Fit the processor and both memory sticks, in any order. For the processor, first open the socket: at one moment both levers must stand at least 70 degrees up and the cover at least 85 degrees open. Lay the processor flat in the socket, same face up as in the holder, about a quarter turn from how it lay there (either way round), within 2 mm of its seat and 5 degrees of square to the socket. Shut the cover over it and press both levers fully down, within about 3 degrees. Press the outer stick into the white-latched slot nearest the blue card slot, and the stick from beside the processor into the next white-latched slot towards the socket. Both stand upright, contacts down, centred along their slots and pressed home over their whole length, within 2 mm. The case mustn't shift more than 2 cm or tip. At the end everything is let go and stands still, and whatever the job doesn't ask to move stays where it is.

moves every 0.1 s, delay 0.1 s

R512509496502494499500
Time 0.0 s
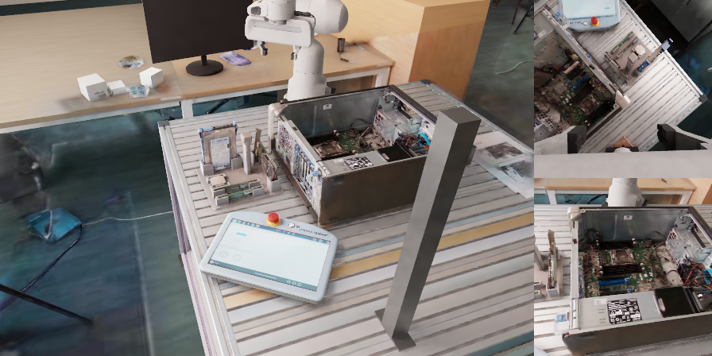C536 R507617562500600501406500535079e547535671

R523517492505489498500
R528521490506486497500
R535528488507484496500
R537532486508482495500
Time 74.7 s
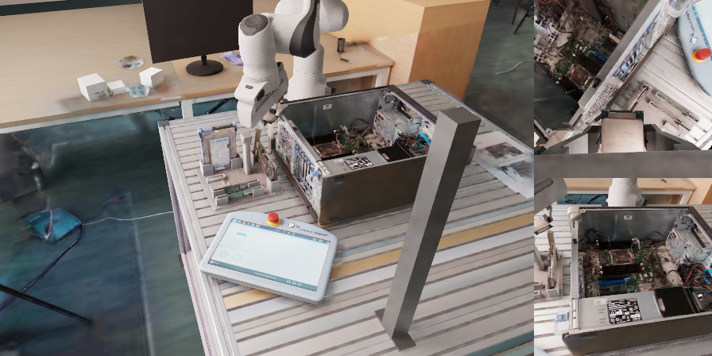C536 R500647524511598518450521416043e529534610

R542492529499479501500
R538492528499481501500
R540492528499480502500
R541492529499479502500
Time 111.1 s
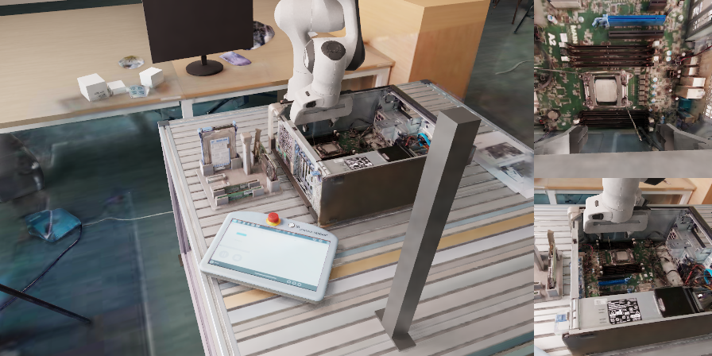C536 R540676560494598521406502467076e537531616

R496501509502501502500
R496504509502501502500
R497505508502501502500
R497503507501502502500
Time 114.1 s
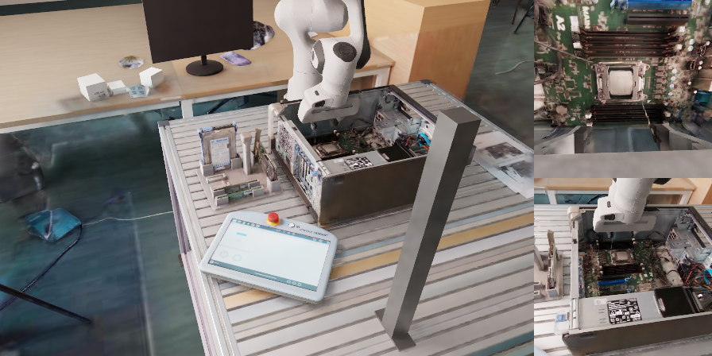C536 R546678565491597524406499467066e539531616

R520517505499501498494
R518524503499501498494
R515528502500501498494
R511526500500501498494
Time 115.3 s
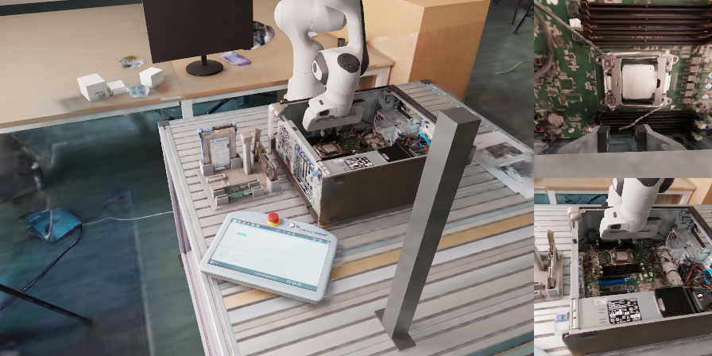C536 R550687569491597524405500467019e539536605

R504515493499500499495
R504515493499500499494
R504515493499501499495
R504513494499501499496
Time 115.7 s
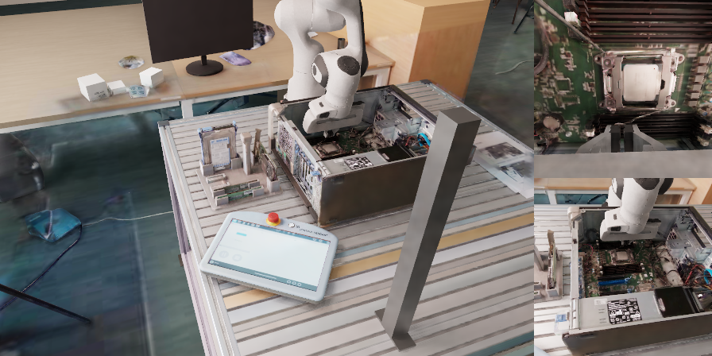C536 R551689569491597524406500467008e539537603

R503511494499501499495
R504510493
R503509493
R503509493499500499496
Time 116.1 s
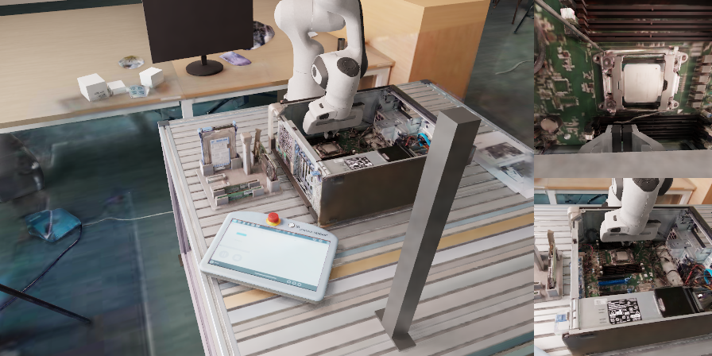C536 R551690569492597524405500467001e539537601

R503508494
R502506494
R501504497
hold
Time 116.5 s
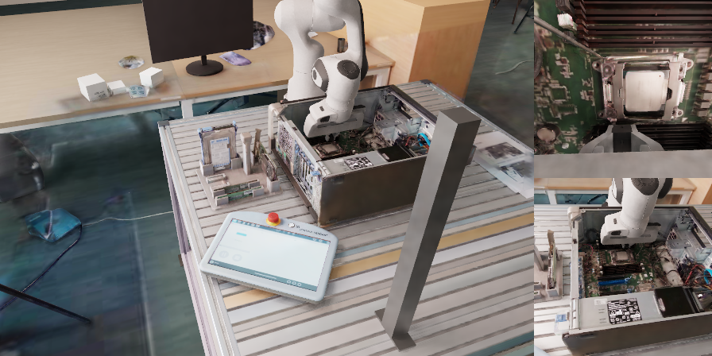C536 R552692567493597523405500467000e539539599

R500500502500500500507
R500499502
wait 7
R504488503
R508478504
R519463503504500501500
R528449504507500503500
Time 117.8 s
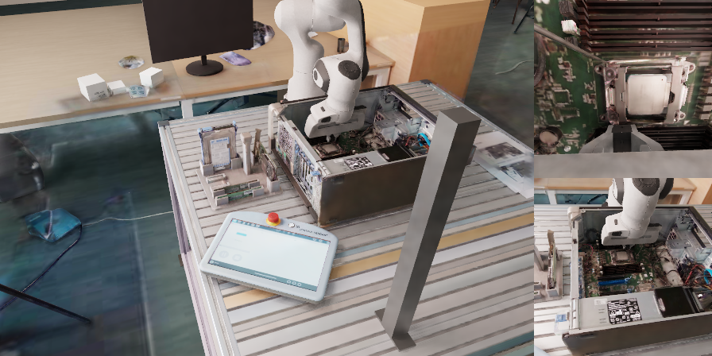C536 R553691567493597523405501468000e540538600

R533441499509499503500
R535438494510498503500
R531450486508498502500
R525464482507498501500
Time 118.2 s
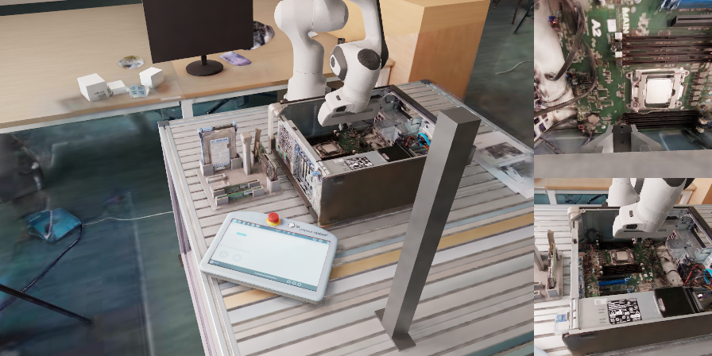C536 R563678565489595530405499469000e543534611

R519478481506499500500
R512487487505500500500
R510494489505500499500
R510498490505500499500
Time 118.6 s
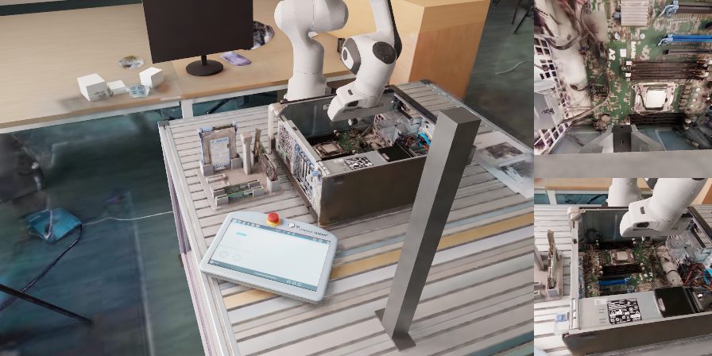C536 R568672559487594532405499467000e544533613

R509499490504500499500
R508499491504500500500
R507498492504500500500
R505498492504500501500
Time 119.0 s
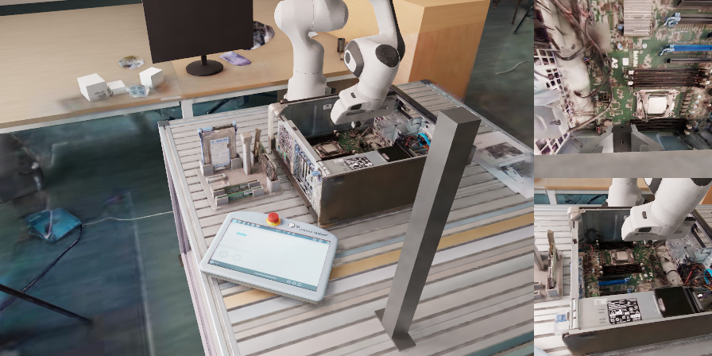C536 R570672556489594533405500468000e544534610

R505497492503500501500
R504497492503500501500
R503497495503500501500
R501496498503500501500
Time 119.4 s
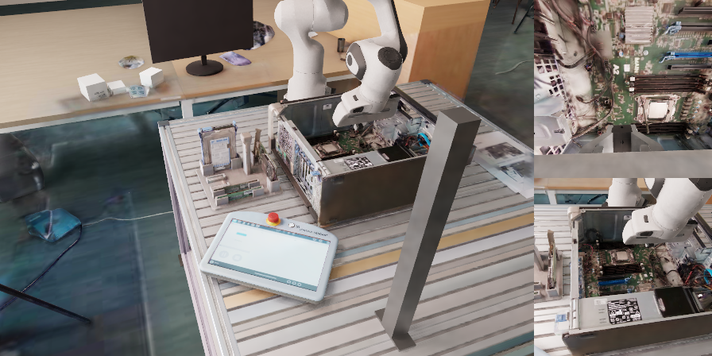C536 R572673553489594533405500468000e544535607

R500496500503500501500
R500495501503500501500
R499495501
R499495501
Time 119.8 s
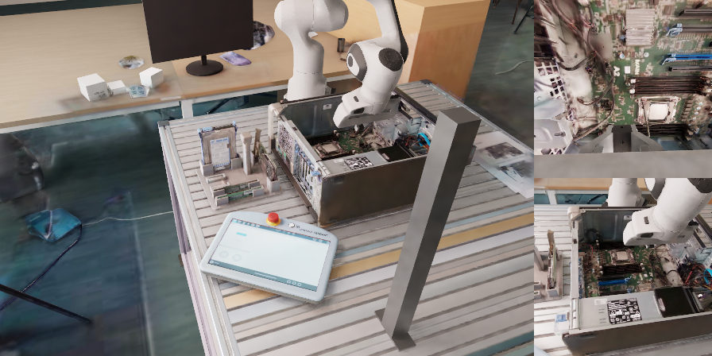C536 R572673553489593534405501468000e544535606

R500496500
R500497500
hold
hold
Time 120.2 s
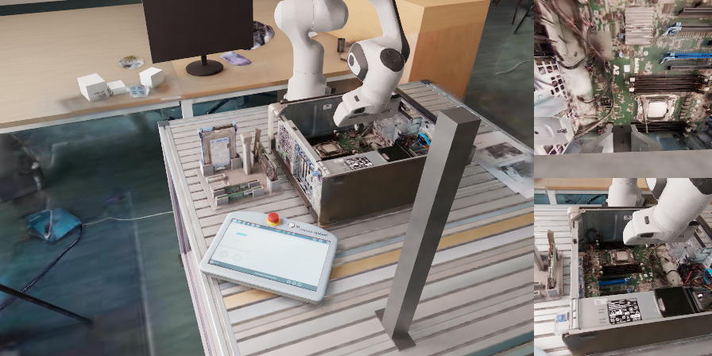C536 R572672553488593536405500468000e544535606

R491503498
R481506494
R471508491
R465509488
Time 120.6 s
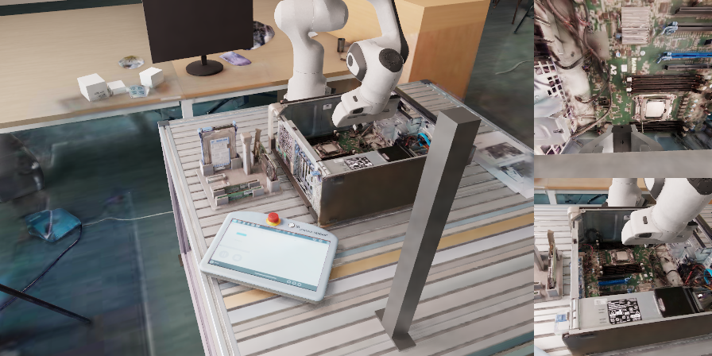C536 R570672552488592536405500469000e543536606

R463513487
R464516486499498498500
R467522487499497498500
R471527487499497498500
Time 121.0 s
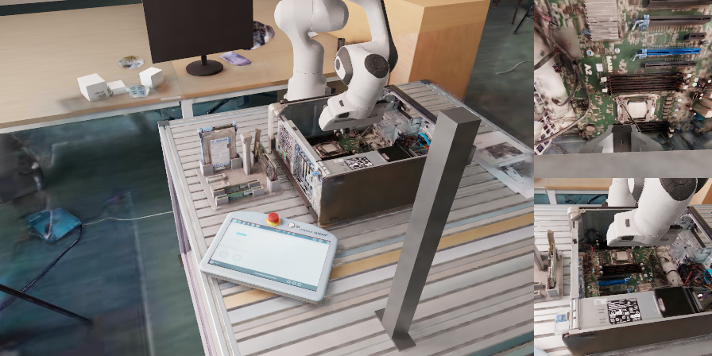C536 R559674549487592537405499470000e541537603

R476531489499497497500
R482532490499497497500
R487527492499497497500
R491524493498497497500
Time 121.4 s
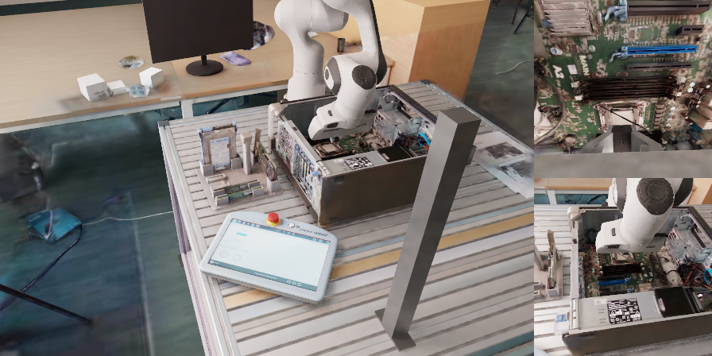C536 R552682547487592538405499470000e538540597

R494521493498497498500
R495517494498497498500
R495516495498498498500
R495515496498498498500
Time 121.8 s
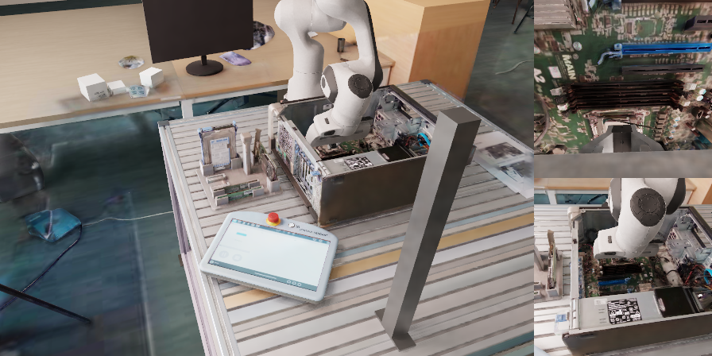C536 R551687547487592538405499469000e538543593

R496512496498498498500
R496511496497498498500
R497510496497498498500
R497510497497498498500
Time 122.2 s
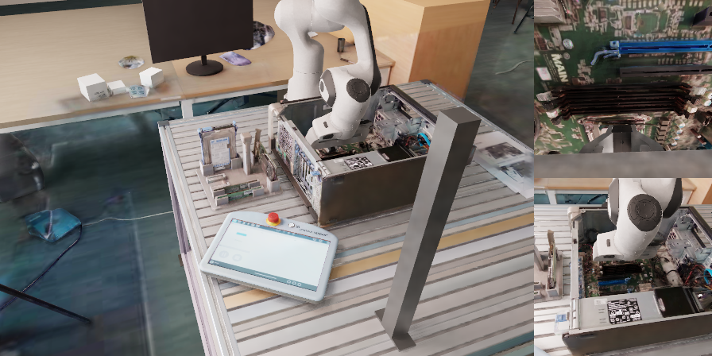C536 R550689546487592538405500469000e537544591

R497509497498498499500
R497508497498498499500
R497508497498499499500
R498506496497499499500
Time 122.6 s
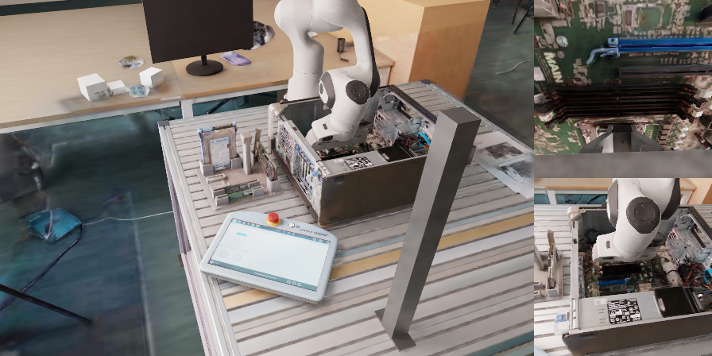C536 R550691547487592538405500469000e537545589

R498505496497499499500
R498504496497499499500
R498504497497499499500
R499503498
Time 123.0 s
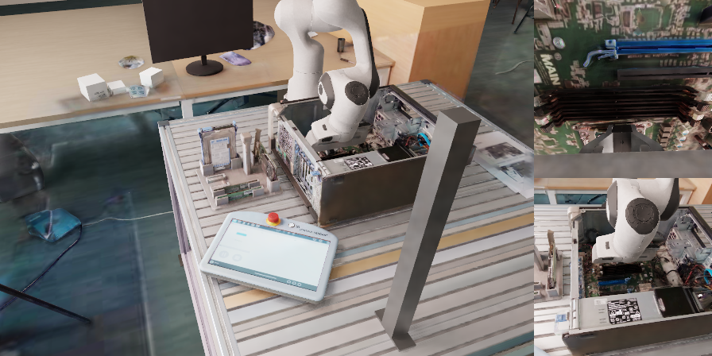C536 R549691546488592537405500469000e537546589

R500503500
hold
R501500502
R500500502
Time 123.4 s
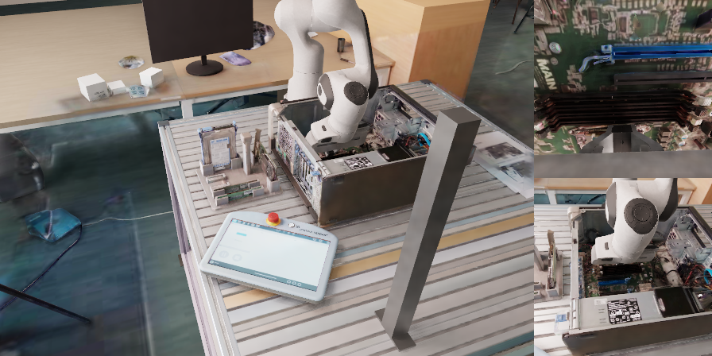C536 R549692545488593536405500469000e537546588

R500500502
R500500502
R500500502
R500500502
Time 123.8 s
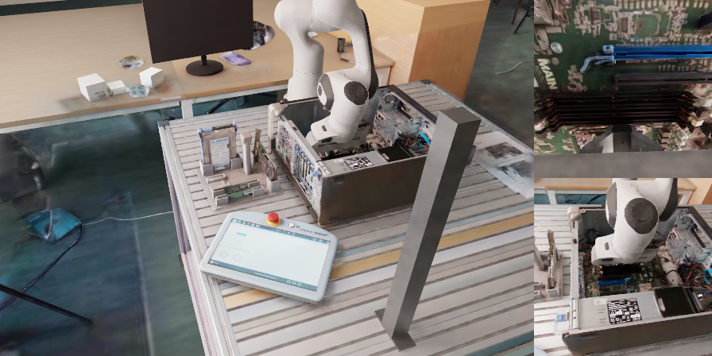C536 R549692545488593535405500468000e537546589

R500500502
R500500502
R500486502500499499500
R500473502
R500452501497493497500
R501432498495488495500
R501418497493484493500
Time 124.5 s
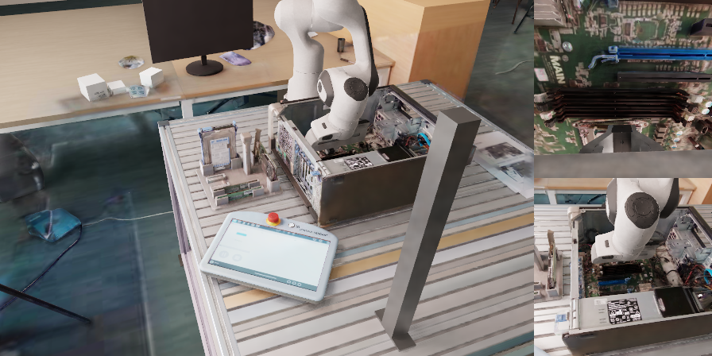C536 R549688545488593533407501463000e538543593

R500410498491481492500
R494414498491479491514
R489420498492478492505
R481431495493478492500
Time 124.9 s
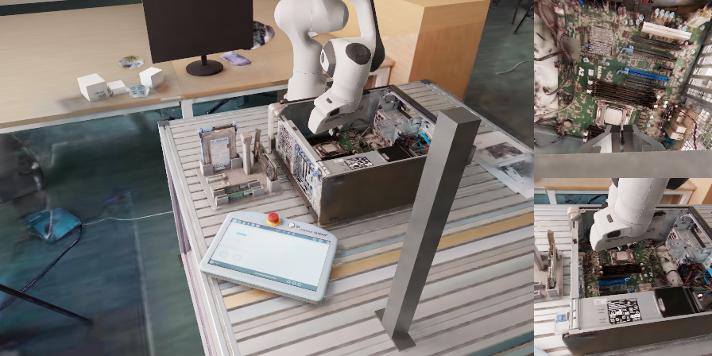C536 R550667541491597523417505445005e539533611

R476440492494477493500
R469454487495478494507
R464464484497478495507
R469475487499483496507
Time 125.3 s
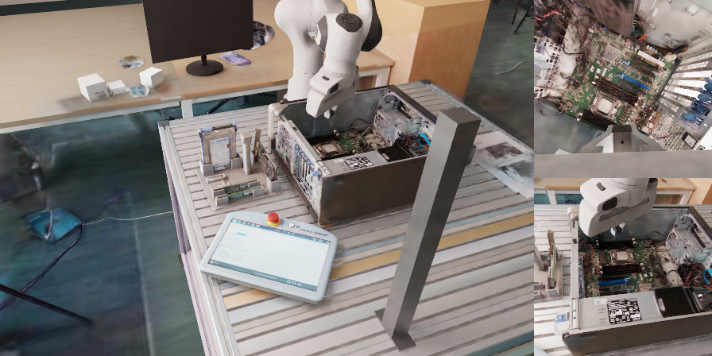C536 R543652537493599513433505426001e539529625

R468482483500484496507
R466486478500484497507
R465488476500484497505
R461491472500484497505
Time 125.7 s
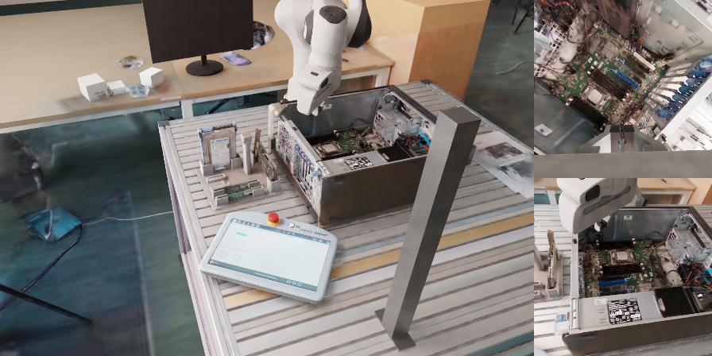C536 R533647533494599509448505415004e537529626

R458494470501484498505
R458497468501484498505
R456498466501483499506
R456499465500482499506
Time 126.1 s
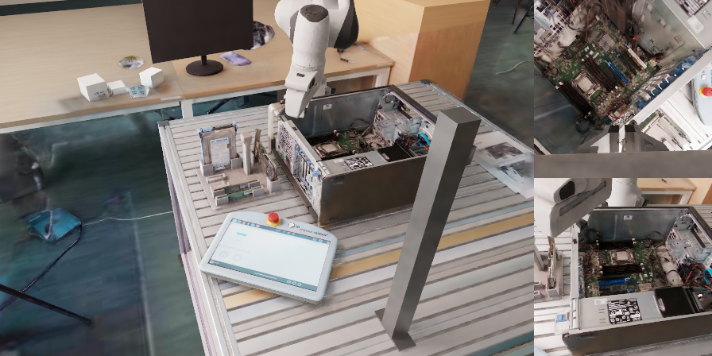C536 R522646527496600507463505407007e535530622

R457498466500482499505
R456498465500482499505
R455498465499482499505
R456498465499483499505
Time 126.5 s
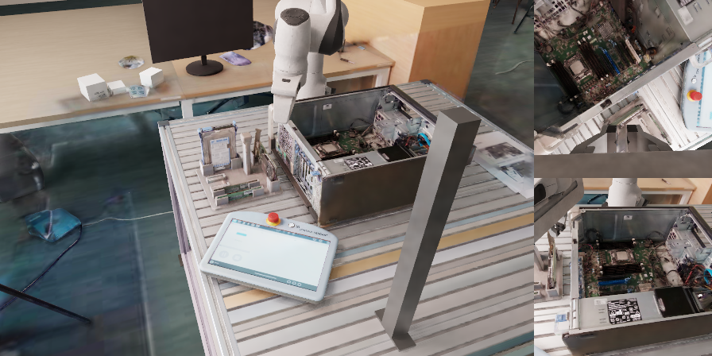C536 R510646520496600505481505402011e531532615

R455498464499483498506
R455498464499483498506
R456498464500483498500
R456499464500483498505
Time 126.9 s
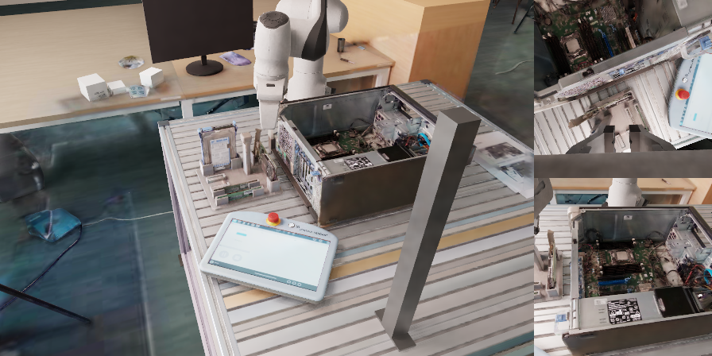C536 R498646512496600503499503400015e527535609

R456499464500483497505
R458499466500483497505
R459506467501484496506
R461513468501484496506
